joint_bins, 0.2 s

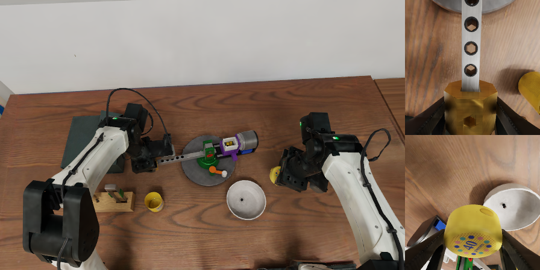R joints -5 83 66 -66 -12 109, 271 -241 160, 13 19 -97, -91 41 -4, 53. L joints -11 111 83 -59 8 67, 359 151 91, 2 -15 -99, -98 -19 1, 44. Camera 55 -3 819, 48 -3 -88, -6 -100 -1

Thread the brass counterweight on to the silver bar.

128 128 128 128 128 128 121 122 132 132 128 127 122 112
